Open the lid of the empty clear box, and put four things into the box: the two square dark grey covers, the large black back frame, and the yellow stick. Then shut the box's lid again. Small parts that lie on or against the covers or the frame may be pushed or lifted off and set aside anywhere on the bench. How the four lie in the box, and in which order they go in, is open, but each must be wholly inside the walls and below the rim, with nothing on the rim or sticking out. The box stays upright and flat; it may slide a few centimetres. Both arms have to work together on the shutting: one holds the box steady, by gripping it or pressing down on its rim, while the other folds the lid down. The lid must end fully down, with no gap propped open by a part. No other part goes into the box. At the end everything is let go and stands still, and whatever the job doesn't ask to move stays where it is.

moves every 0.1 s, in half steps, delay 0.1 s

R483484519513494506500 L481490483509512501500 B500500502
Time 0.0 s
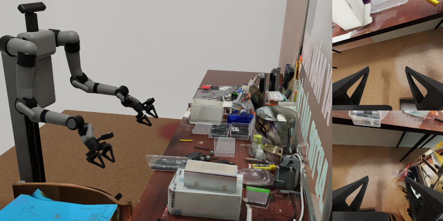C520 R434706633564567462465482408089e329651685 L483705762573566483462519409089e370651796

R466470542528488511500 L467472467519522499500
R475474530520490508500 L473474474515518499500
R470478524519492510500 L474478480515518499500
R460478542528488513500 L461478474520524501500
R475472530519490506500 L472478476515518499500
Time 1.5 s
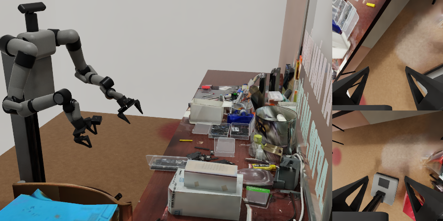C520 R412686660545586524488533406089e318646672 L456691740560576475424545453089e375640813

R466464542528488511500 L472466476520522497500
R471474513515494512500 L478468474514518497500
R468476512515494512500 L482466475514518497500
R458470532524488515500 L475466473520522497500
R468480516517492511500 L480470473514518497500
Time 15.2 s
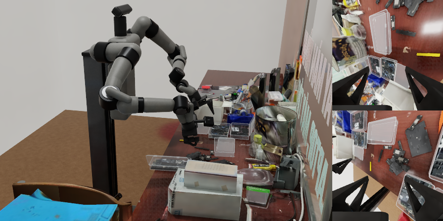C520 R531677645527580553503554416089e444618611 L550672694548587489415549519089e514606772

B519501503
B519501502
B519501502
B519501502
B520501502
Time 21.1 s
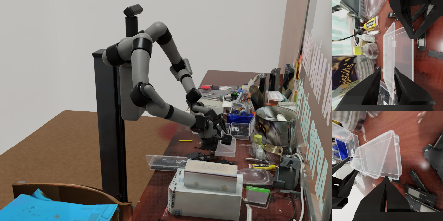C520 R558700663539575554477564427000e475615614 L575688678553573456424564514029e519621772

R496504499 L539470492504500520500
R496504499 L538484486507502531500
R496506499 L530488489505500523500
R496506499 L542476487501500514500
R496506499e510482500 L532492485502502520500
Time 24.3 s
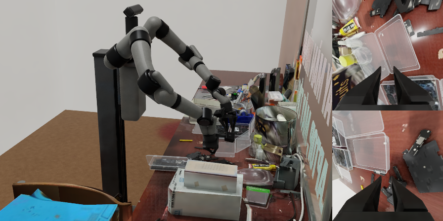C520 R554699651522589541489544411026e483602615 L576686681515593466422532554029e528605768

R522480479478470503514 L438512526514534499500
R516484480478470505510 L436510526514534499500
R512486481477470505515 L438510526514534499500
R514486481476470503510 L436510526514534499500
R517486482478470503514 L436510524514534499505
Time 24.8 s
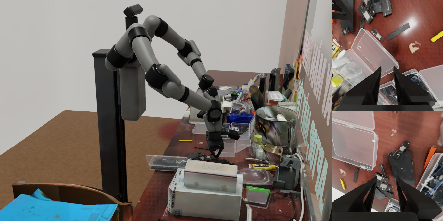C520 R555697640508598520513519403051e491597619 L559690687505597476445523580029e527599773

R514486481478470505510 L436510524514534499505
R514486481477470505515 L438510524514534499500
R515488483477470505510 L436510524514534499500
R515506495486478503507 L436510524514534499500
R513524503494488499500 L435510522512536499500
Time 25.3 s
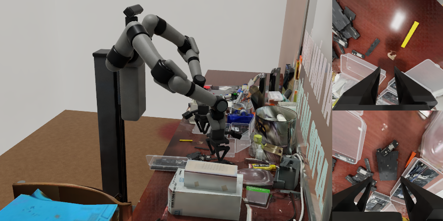C520 R556697632500600500534500406070e496595623 L542693693501599488473512596033e526594774

R508518510500494498500 L435510522512536499500
R504508518 L439508519512532499500
R510498518 L459504509508520500500
R512494518 L468506503506516501500
R512494518 L467512507506518501500
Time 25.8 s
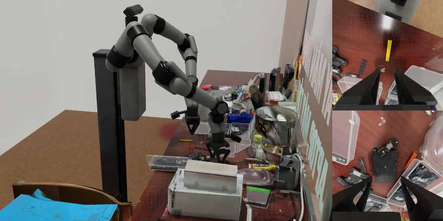C520 R556700631499600499535499406071e497596625 L531695698500600497495503600033e527592773

R509494514 L463516508506518501500
R506496509 L477510505504510501500
R503500505 L489510498
L494514499
L494520501e497520503
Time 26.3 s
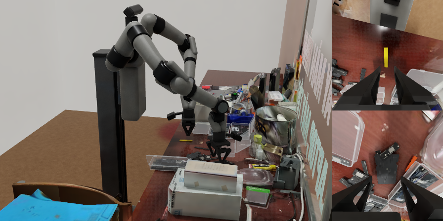C520 R557700633500600500536500407071e498596625 L527698699500600500504500600033e527593771

L492520502e497520505
L488520503
L498516502
L498514498
L493510495
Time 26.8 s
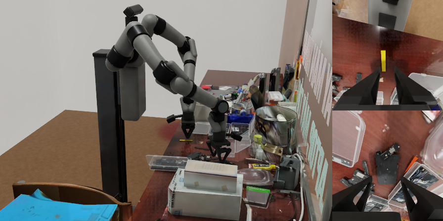C520 R557700633500600500536500407071e498596625 L527702701500600502504498600033e527595771

L493504495
L495502497
L495502497
L495502497
L495502497
L497502497
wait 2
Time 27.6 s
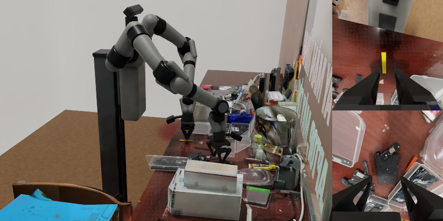C520 R557700633500600500536500407071e498596625 L526703700499600501504499600033e527596771

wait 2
R502506500 L499506496
R502512500 L496510493500502500500
R502514500 L496512489
R500518498 L494512489
R500518498 L497508495
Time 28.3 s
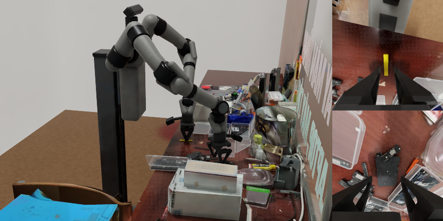C520 R558702633500600499537499407071e498597626 L525705698499600501505499600033e527598770

R500518498
R500518498
R500516498
R500510500
R502508500 L502502502
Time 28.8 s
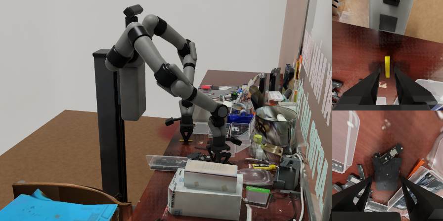C520 R557706633500600499537499407071e499599628 L524705698498600501506499600033e527599769

R502506498 L502506502
R502508498 L500506500
R502510498 L498506498
R502508498 L498504498
R500500500 L500500500
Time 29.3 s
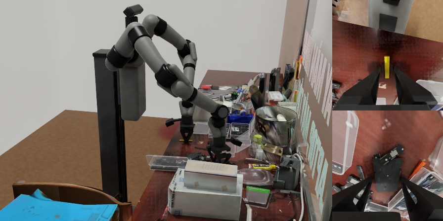C520 R557706633500600500537500407071e499600628 L525706698499600501506499600033e527599769

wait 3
R502502500500500500495 L500500500500500500492
R502502500500500500495 L500502500500500500492
R500502500500500500492 L500502500500500500487
R500502500500500500495 L500502500500500500492
R500502500500500500492 L500502500500500500488
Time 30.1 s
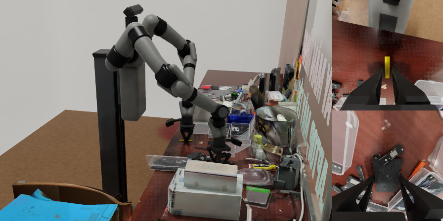C520 R557706633500600499537499407063e500600628 L525706698499600501506499600019e527599769

R498504500500500500495 L500502500500500500493
R498504500500500500492 L500502502500500500494
R498502500500500500493 L502500500
R500502500500500500494
R500502498500500500494
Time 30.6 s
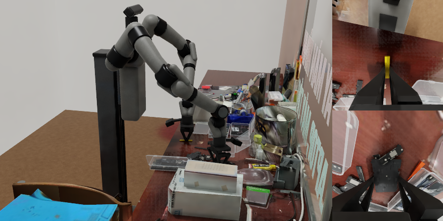C520 R558706633500600499537499407057e499600628 L525706698499600501506499600009e527599769

R498502500500500500504
R498482500 L498486500
R500460498 L498470500
R503444493 L495460497
R506438480493502497500 L502458502
R502462481494502499500 L503468503
R499484488 L503476503
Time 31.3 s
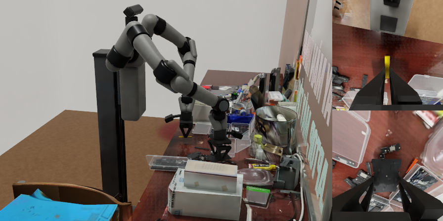C520 R559697634501600500536500407057e498595625 L524699697498600500507500600009e527595770

R496496491 L503482503
R496498493 L502482502
R496498493 L502480502
R496498493 L502486502
R498496492 L502492502
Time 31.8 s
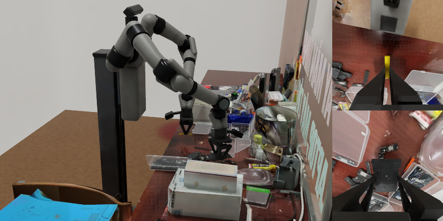C520 R558697633500600500536500407057e498594625 L524696697499600500507500600009e527593771

R499498494 L500496502
L500496502
L500496502
hold
hold
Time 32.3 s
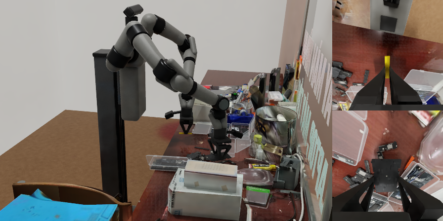C520 R558696633500600499536499407057e498594625 L524695698499600501506500600009e527593771

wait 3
L529500494500492500500
L558500485500486500500
L574502484500484498500
L560504483500488502500
L555506482501488504500
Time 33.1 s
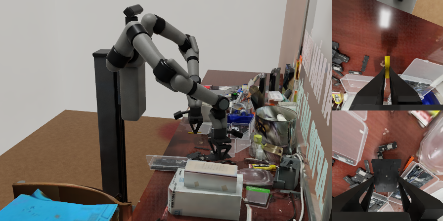C520 R558696633500600499536499407057e498594625 L538694695501600500494500600009e528593769

L559506481500488502500
L557506481500488502500
L557508480500486502500
L557508480500486502500
L557506480500488502500
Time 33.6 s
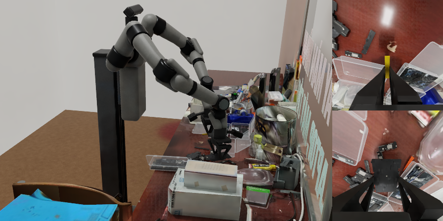C520 R558696633500600499536499407057e498594625 L556694690501600501480500598009e530596763

L557506480501488504500
L555506478498488502500
L555514478498488502500
L555520478500486502500
L534518485500492502500
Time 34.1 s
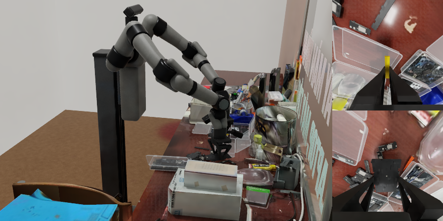C520 R558696633500600499536499407057e498594625 L573694686501600500466500594009e531600755

L504532489
L492548493
L493548497
L493532495
L496520491
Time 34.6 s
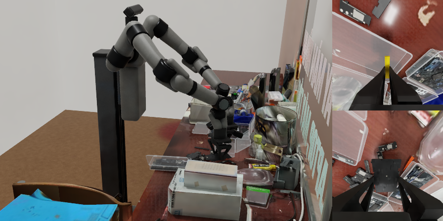C520 R558696633500600499536499407057e498594625 L575702686500600502466499594009e531605750

L496522493
L495518495498502502514
L493512497498502502514
L495504495498502500510
L495504497
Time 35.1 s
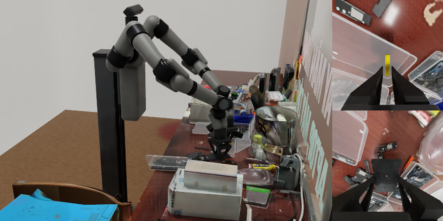C520 R558696633500600499536499407057e498594625 L575704685499600501466499594021e531606748

L497504497
L495504495
L496506499
R505500515500488500500 L497474503
R511498532500476500500 L495444507
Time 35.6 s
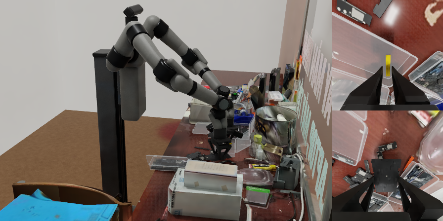C520 R558696632500600498538498408057e498594625 L574703684499600499467501594021e531605750

R514498544504474499500 L501434512
R518496555506472499500 L505450542495496497496
R517498552504470499500 L490470568487498499500
R516500546504472501500 L490484576485496499500
R517498550504472501500 L491488582487496499494
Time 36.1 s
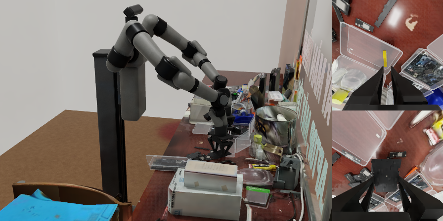C520 R560696640500600498559498419057e500592628 L571692693500600491467508594018e530597764

R516498548504472499500 L483486573484498499494
R516498546502474500500 L480482570484500499500
R514498546502472502500 L484486579484498499500
R515498552504470501500 L482486578484498499500e463476574
R514496548504472501500 L480486576484498499500
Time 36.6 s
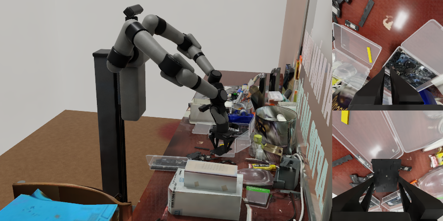C520 R563696649501600498575498433057e503590632 L567688707500597477467522592012e524591780

R514498544502474502500 L477488574484498499489
R514498544502472502500 L478488576484498499489
R514498544502472502500 L480486576484500499500
R516498546502468500500 L484496548492500502500
R517498552500464500500 L492502520
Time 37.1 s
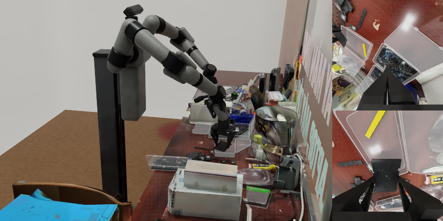C520 R567695659501600499590499456057e506588637 L563684726502593463466536587000e516585793

R511498541500476502500 L495502495
R512498536502480502500e507504513 L495502495
R512498526500478502500e506504509 L495502497
R507500531503478503500 L495502497
R505502534503484503500 L495502497
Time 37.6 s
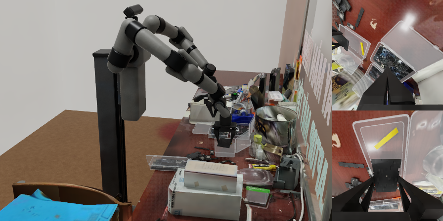C520 R569694667501600499597498476057e508588641 L563684725502593462466536587000e515584794

R505506523502488502500 L498502498
R501512514500492502500
R498516509500494502500
R499518513501494504500
R497518515501492504500
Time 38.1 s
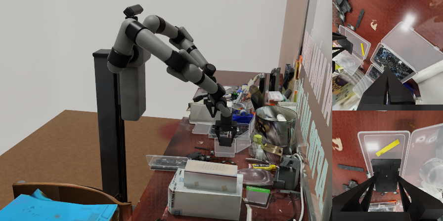C520 R571696670502600500599498483057e509589643 L562684725501593462466536587000e515584794

R498514511501494504500
R496510509
R495506505
R497504505
R497504505
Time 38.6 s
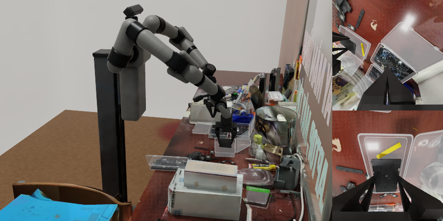C520 R571697671502600500599498485057e510590644 L562684725501593462466536587000e515584794

R497504505
R497502505
hold
hold
hold
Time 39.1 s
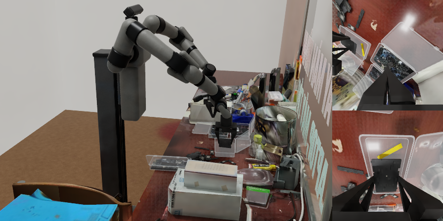C520 R571698672500600500599500486057e510591645 L562684725501593462466536587000e515584794

R502514498
R503526495
R501536496500498500500
R502534500
R502520502502500500514
R501506504502500500509
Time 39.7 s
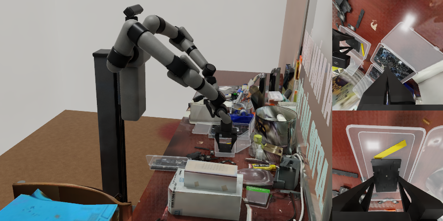C520 R571704670500600499599500487058e510595646 L562684725501593462466536587000e515584794

R505498503500500498505
R504496501
R504496501
R504498501
R502468500
R500438500
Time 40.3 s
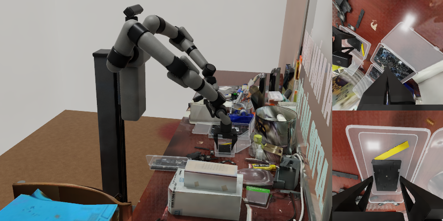C520 R570704671500600500599500487066e510594645 L562684725501593462466536587000e515584794

R479436486499510496500
R453458461497522497500
R457488460496516499500
R457498460495518497500
R447498464496522493500
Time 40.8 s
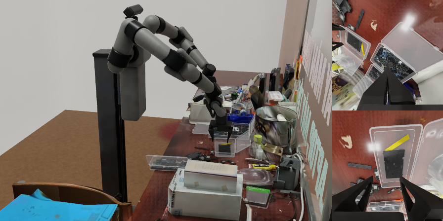C520 R564694668502600499597498477066e506587637 L562684725501593462466536587000e515584794

R431500464499526494500
R458502466497518497500
R456504466498518498495
R445500471497522497495
R429502464497526497500e450516447
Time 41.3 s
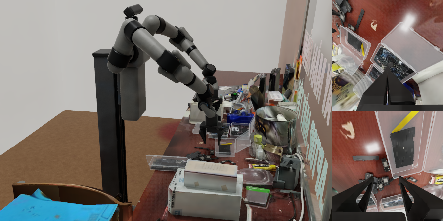C520 R550693661507600497591493459061e499587628 L562684725501592462466536587000e515584794

R454506469498516498500e465516462
R453504469498518498500
R444500469497522495500
R431502464497526495500
R450506468498518498500
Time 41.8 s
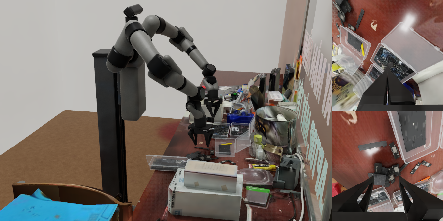C520 R537694654509599494582489444061e490589619 L562684725501593462466536587000e515584794

R462506475498514498500
R467506480497514497500
R459510482500516498500
R463510479500514498500e465518479
R483504487500508498500e474516485
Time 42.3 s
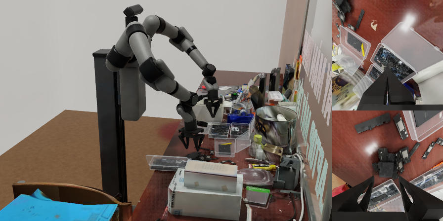C520 R529695650510599492575487435061e484591615 L562684725501593462466536587000e515584794

R491512494
R495518497
R500516498
R499516496
R502516500
